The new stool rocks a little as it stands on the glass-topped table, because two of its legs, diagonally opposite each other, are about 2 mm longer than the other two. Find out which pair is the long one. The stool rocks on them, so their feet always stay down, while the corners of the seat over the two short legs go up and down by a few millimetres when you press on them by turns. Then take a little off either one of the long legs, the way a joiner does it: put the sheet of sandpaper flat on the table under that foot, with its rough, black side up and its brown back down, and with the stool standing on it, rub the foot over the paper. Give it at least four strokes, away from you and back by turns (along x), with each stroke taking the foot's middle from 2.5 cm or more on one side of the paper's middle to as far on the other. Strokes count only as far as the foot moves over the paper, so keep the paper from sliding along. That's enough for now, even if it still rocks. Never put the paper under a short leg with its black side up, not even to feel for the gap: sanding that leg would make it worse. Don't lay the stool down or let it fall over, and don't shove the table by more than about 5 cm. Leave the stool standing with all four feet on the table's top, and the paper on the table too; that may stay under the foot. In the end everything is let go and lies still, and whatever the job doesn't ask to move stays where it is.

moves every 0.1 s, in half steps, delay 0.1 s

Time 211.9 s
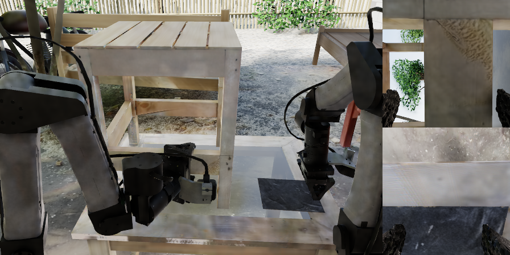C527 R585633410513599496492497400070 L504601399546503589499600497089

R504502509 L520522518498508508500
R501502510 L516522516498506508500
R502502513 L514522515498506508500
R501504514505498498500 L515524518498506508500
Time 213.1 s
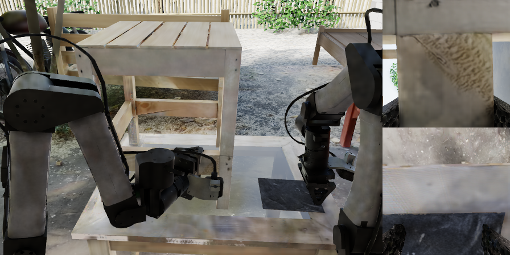C527 R586636408513599494491495401070 L508604405547506588495600495061

R502502524510498499500 L498500496501504498460
R502502524510498499500 L498500496501504498460
R501500523510498499500 L498500496
R502500522507498499500 L498500496
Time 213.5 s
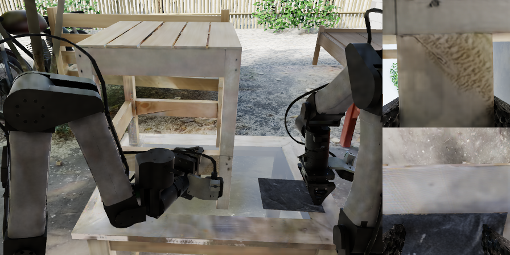C527 R586636409513599495491496400070 L508604405547506588495600495061

R501500514 L498500496
R501500510
R500498509
R501498507
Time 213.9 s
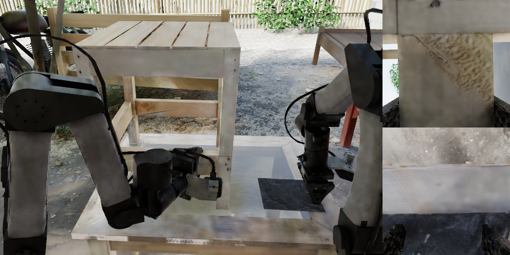C527 R586636410513599497491498400070 L507604404548506588496600495061

R501498507
R502498505
R500498504
R500498504
R500498504
R500498504
R500498504
R500498504
hold
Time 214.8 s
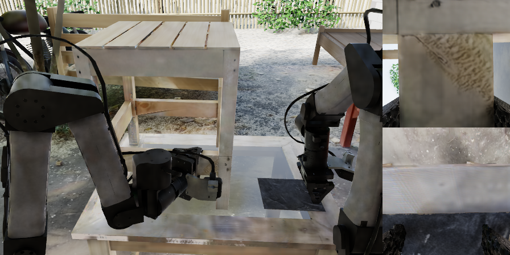C527 R586636410513599497492498400070 L507604404548506587497600495060

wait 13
R501502498
R501508498
R498510495
R495514493
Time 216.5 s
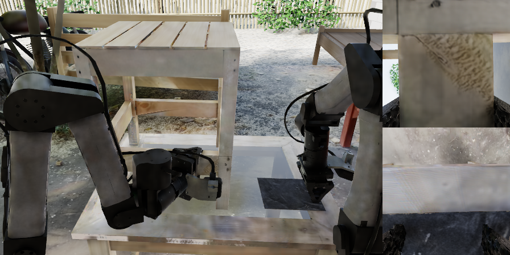C527 R586636411513599498492499400070 L507604404548506587497600495060

R488516484
R481518473499498502500
R468522459
R456520448497498505500
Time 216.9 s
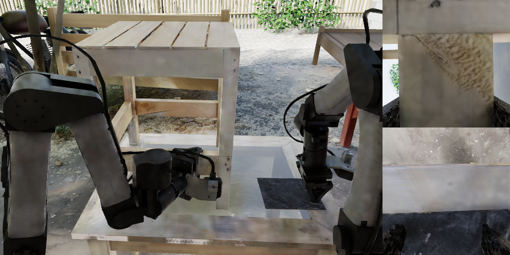C527 R586637412514599501493502400070 L507604404548506587497600495060

R444518436492498509500
R437520425490500513500
R433520420489502515500
R434518419488502516500
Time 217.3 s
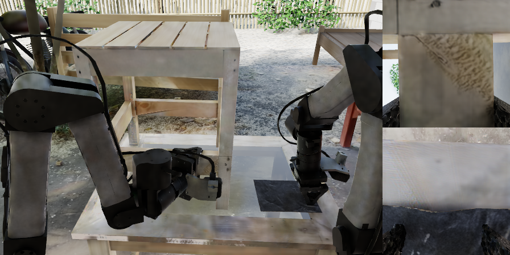C527 R580636408516599504498504400070 L507604404548506587497600495060

R447516431488504516500
R454516435488506516500
R456516436488506514500
R456516436488504514500
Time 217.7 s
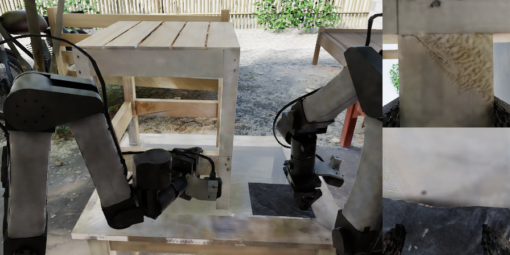C527 R575636404514599505499505400070 L507604404548506587497600495060

R463516440488504514500
R471516442486506513500
R473516443486504513500
R471516442486504513500
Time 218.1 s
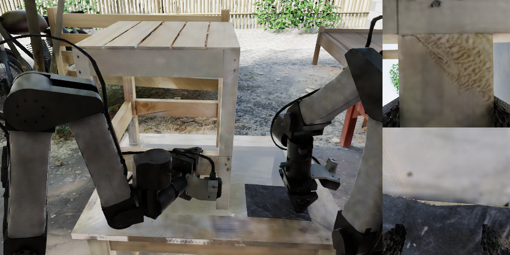C527 R571636402513599505499505400070 L507604404548506587497600495060

R469516441486504513500
R471516442486504513500
R473516443486504513500
R478516446487504511500
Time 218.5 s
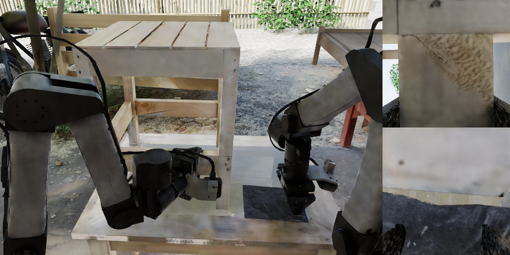C527 R569636400512599506499506400070 L507604404548506587497600495060

R481514448485504510500
R484514452485504510500
R487514454485504510500
R500500500500500500500
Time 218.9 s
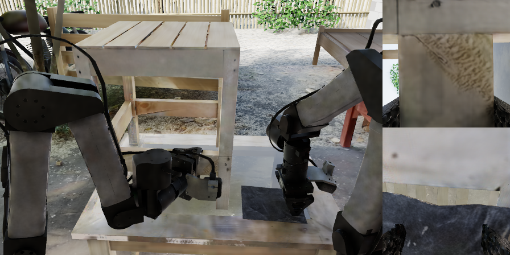C527 R568636399511599506499506400070 L507604404548506587497600495060

hold
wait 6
R500490500496500502500
R501478498493500505500
R509474500488500505500
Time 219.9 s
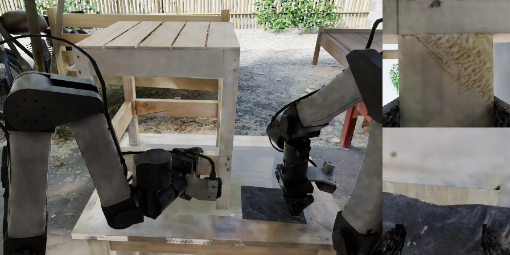C527 R568636399511599505499506400070 L507604404548506587497600495060

R517472503486500504500
R525486500487500502500
R525500493488498500500
R519506490489498499500
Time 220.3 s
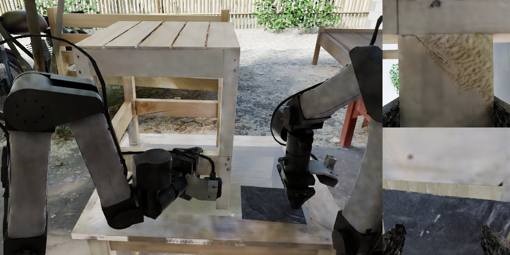C527 R569633401507600503497503400070 L507604404548506587497600495060

R512510491492498498500
R509514492494498499500
R508514493
R508516493
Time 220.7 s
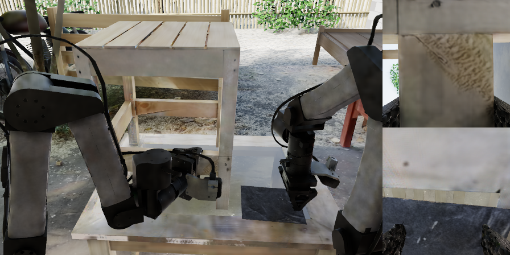C527 R570634401507600501498501400070 L507604404548506587497600495060

R508518493
R509516496
R509514496
R509512496
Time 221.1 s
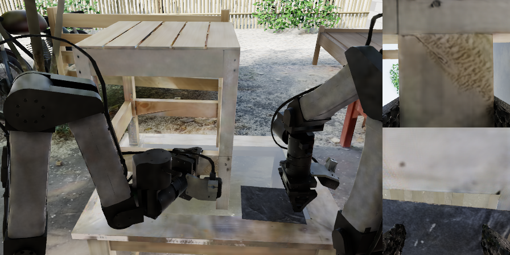C527 R570635401507600500498500400070 L507604404548506587497600495060

R509510496
R509510496
R506508497
R504506498
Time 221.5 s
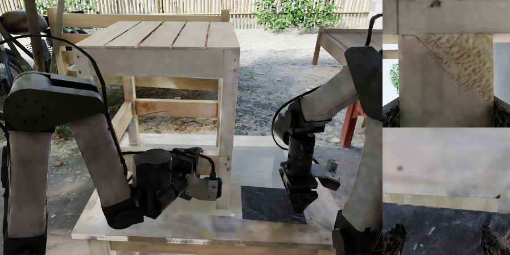C527 R570636400507600499498499400070 L507604404548506587497600495060

hold
hold
hold
hold
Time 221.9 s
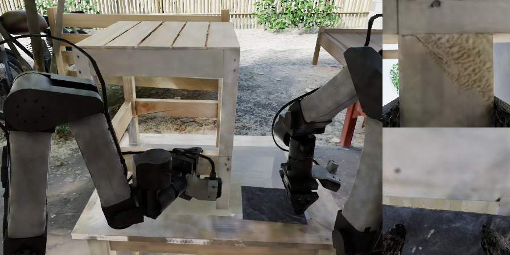C527 R571636400507600499499499400070 L507604404548506587497600495060

hold
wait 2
R500502500 L500484500
R502510501 L500468504497500501490
R502512501 L500452509
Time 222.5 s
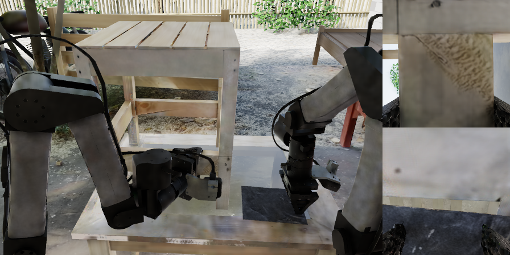C527 R571636400507600499499499400070 L507604404548506587497600495060

R502512501 L500438512495500502490
R502510501 L504430514
R502510501 L505426515
R500510500 L506426513500496500490
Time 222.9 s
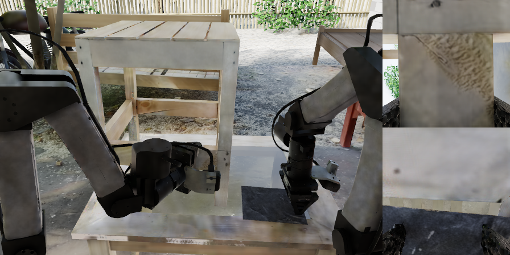C527 R571637400507600499499499400070 L507600405549510586495599491060

R502508501 L506426513
R497508498 L506426513
R492508498 L504430514505496498490
R481508494496498502500 L505428512507498499490
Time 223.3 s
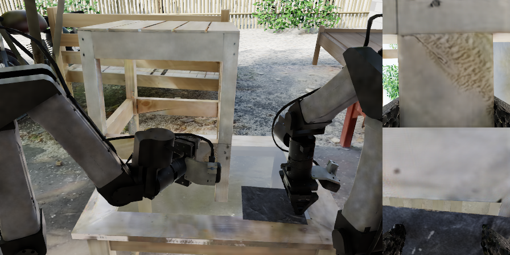C527 R571637400507600499499499400070 L507597407549514586495599487060

R468506491495498504500 L506428510508498498490
R452506487493498508500 L507426511508498498490
R436506482493496512500 L507424511508498498490
R419504477491496520500 L507422511508498498490
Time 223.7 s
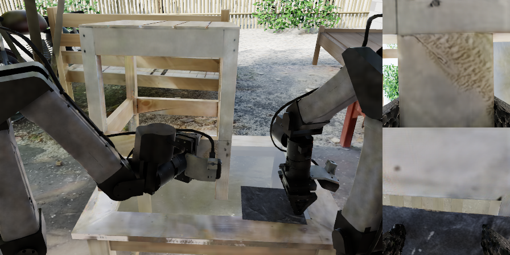C527 R569637400509600500499500400070 L507596408548515586495599486060

R406502472491494525500 L506420510508500498490
R399502468489496531500 L505424507511500497490
R395500466489496535500 L504428505511500497490
R395498466490496538500 L507434504513500498490
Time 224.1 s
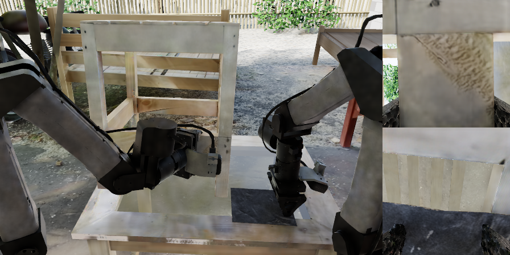C527 R561637398506600500503500400070 L507594409548517586495599484060

R393494465490494538500 L507440504514500496490
R402494465490494538500 L506446506514500496490
R413492467490496534500 L505450503514500496490
R431492472490498529500 L505456503515500497490
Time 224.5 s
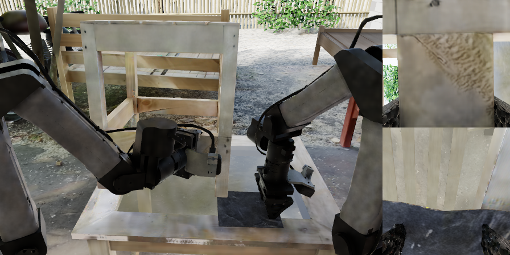C527 R551637396496600499506499400070 L507594409548517586495599484060

R443492475492498523500 L504460500515500497490
R459492479494500519500 L503466499515500497490
R470494483495500513500 L503470499515500497490
R480496486496500511500 L501482498516498495490
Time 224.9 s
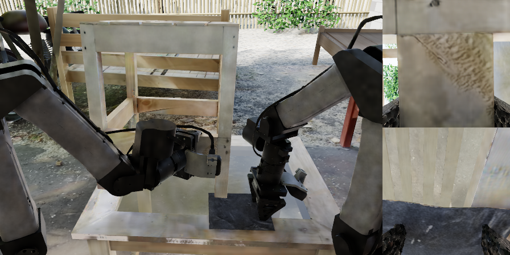C527 R546636394489599497507498400070 L507595408548516586495599485060

R485496487497500510500 L500494496516498495490
R486496488500500509500 L500506496516498495490
R488496489500500509500 L500510496515496497490
R488494489500500509500 L499504497511496497490
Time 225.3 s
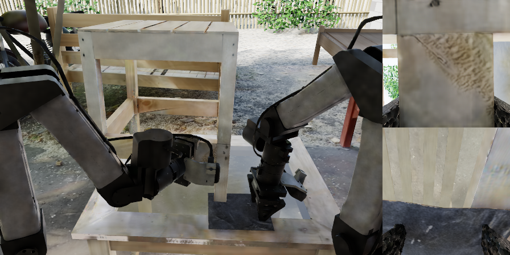C527 R545637394488599498507498400070 L506598407549512586495599489060

R491494488498500508500 L498502499509496496490
R491494488498500508500 L496502500508494498490
R491494488498500508500 L496504500508494498490
R491494488498500508500 L496504500505494498490
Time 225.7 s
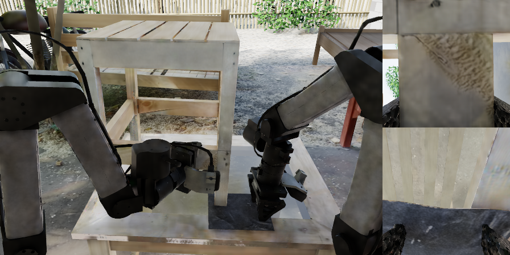C527 R545637394487599499507499400070 L507602406550509586495600493060

R491494488498500508500 L495500502504494498490
R492494486499500506508 L495502502503494499490
R494494487499500506508 L495506502503494499490
R494496490499500506505 L495508502503494499490
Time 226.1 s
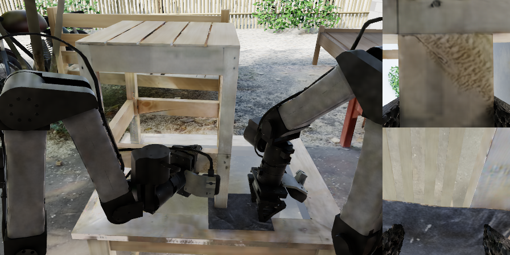C527 R545637394486599499507500400075 L507603406550507586496600494060

R498496496 L495506502503494499490
R498496496 L495506502
R497496498 L493506501
R497498498 L493506501
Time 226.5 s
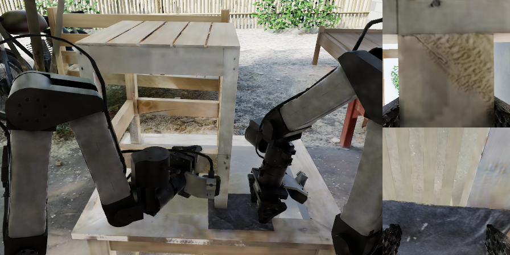C527 R545636393485599499507500400078 L507603406549505587496600496060

R500500500500500500500 L500500500500500500490
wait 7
R500512500 L496502519
R500524500 L493504537
R500536500 L494504552
R500548500 L490506566
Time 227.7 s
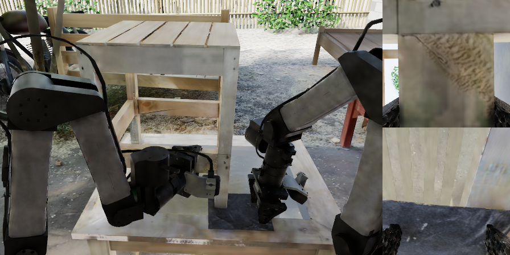C527 R545637393484599499507500400078 L507603407551505586496600497060

R501546498 L492508546
R501546498 L493508524497492501490
R501542503 L497508485497490501490
R501542503 L502508455497490501490
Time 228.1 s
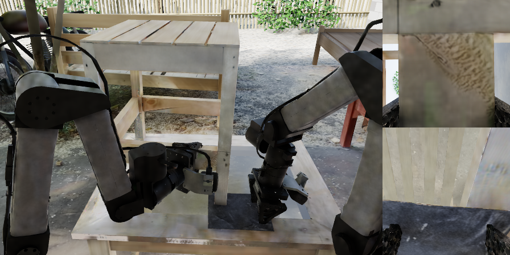C527 R545637393484599499506500400078 L507603410554504584497600498060

R501542503 L500508459496488502490
R500544500 L503510437496490502490
R500544500 L506510421495494502490
R499542502 L505508418495496502490
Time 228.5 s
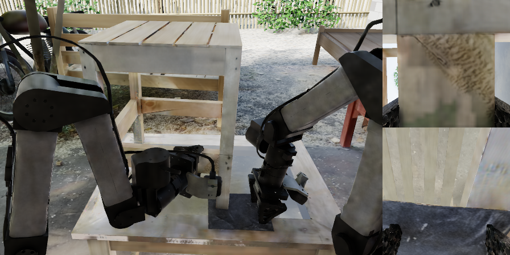C527 R545637393484599499506500400078 L508603405550503587497600499060

R501542503 L509508406
R501542503 L512508401
R501542503 L510508423
R501542503 L507508435496504502490
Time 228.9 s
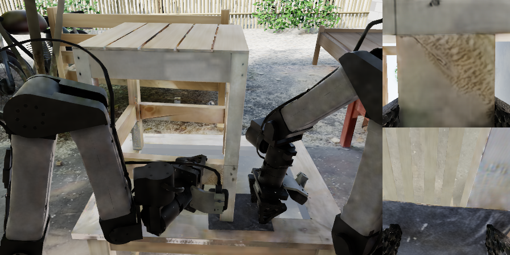C527 R545637393484599499506500400078 L510603393548502588497600499060

R501542503 L506508448496504502490
R502544501 L500506479
R500544500 L496506507
R499542502 L491506541
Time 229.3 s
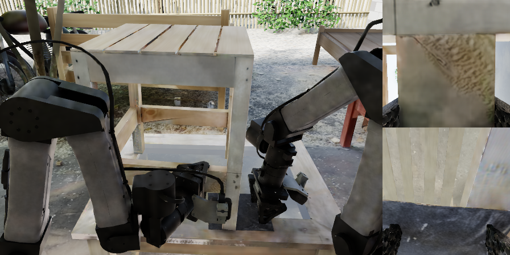C527 R545637393484599499506500400078 L511603388548502588497600499060

R501542503 L486504566
R501542503 L481504590
R502544501 L481508579495498504490
R503544495498496495500 L475508589494494503490
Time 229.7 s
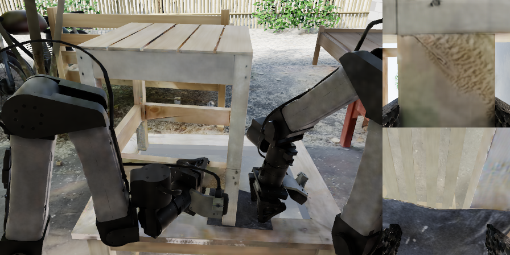C527 R545637394482598500504501400078 L511603392553502585497600499060

R507544492495496493500 L469508600494488503490
R507544492495496493500 L462508619494484503490
R508544491495496493500 L461510605494480503490
R509546489495496493500 L459512596494476503490
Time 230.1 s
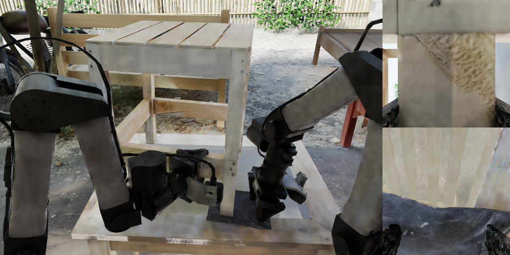C527 R544637395481598501505502400078 L511602403560502580498600500060

R509546489495498493500 L461512584494476503490
R508544491495498493500 L470512557494478503490
R508544491495498493500 L473512535494476503490
R508544491495498493500 L481512496494476503490
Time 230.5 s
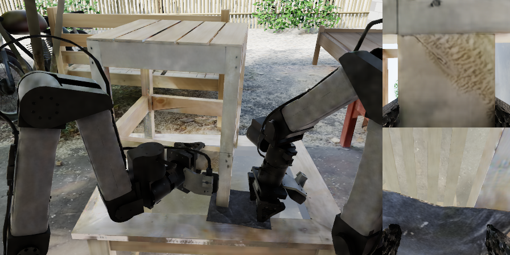C527 R544637395481598501505502400078 L509603409559502580497600500060

R508544491495498493500 L487512467494476503490
R508544491495498493500 L483512470494474503490
R508544491495498493500 L485512450494478503490
R508544491495498493500 L487510438494482503490
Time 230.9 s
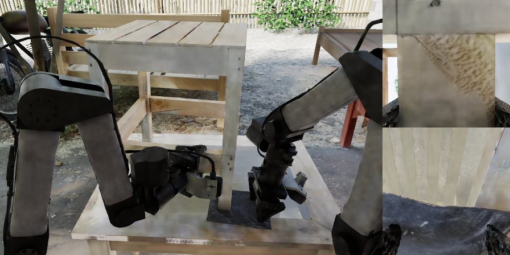C527 R544637395481598501505502400078 L510603405556502583497600499060

R508544491495498493500 L489510430494486503490
R508544491495498493500 L494510418494488503490
R508544491495498493500 L499510409494492503490
R508544491495498493500 L498508427494494503490
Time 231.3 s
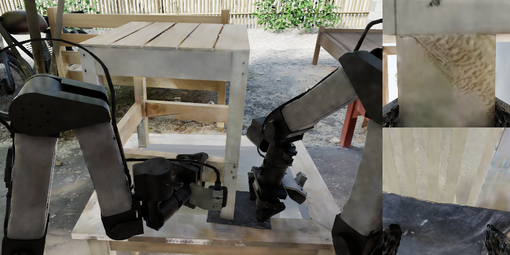C527 R544637395481598501505502400078 L511603395551502586497600499060

R508544491495498493500 L497508441494496503490
R508544491495498493500 L497508452494498503490
R508544491495498493500 L493506484494498503490
R508544491495498493500 L487506511495498504490
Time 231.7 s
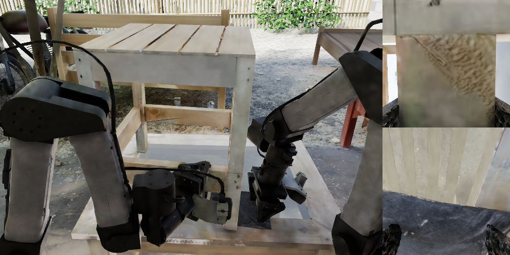C527 R544637395481598501505502400078 L512603388550502587497600499060

R508544491495498493500 L482506543
R508544491495498493500 L479506569
R508544491495498493500 L474506594
R508544491495498493500 L474506582495494504490
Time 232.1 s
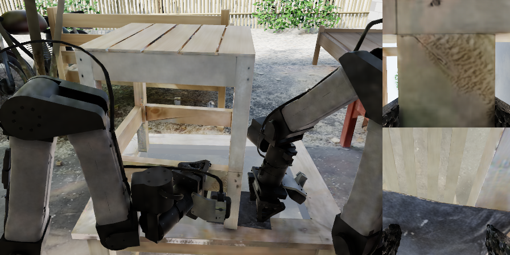C527 R544637395481598501505502400078 L512603391554502584497600499060

R508544491495498493500 L469508586495490504490
R508544491495498493500 L464508597494486503490
R508544491495498493500 L458508614494484503490
R508544491495498493500 L461510597494482503490
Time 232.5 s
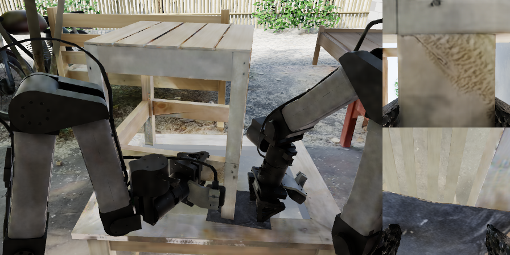C527 R544637395481598501505502400078 L511603400558502581498600499060

R508544491495498493500 L463510589494478503490
R508544491495498493500 L466512580494478503490
R508544491495498493500 L474510550494478503490
R508544491495498493500 L479510520494478503490
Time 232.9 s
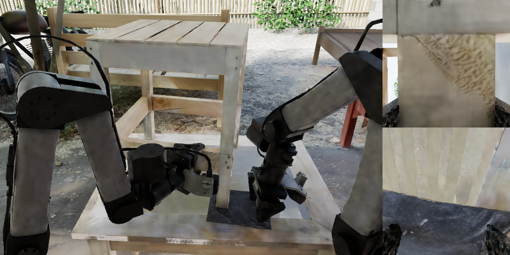C527 R544637395481598501505502400078 L509603409559502581497600499060

R508544491495498493500 L485510482494478503490
R508544491495498493500 L490510457494478503490
R508544491495498493500 L491512435494478503490
R508544491495498493500 L492510424494482503490
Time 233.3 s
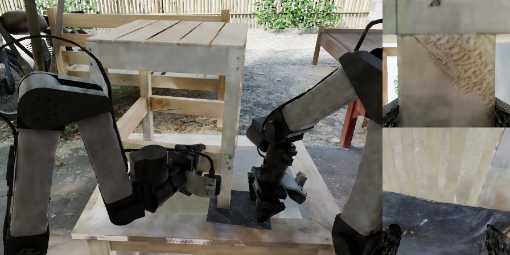C527 R544637395481598501505502400078 L510603406556502583497600499060

R508544491495498493500 L491510426494486503490
R508544491495498493500 L493510432494490503490
R508544491495498493500 L495510440494492503490
R508544491495498493500 L496508447494494503490
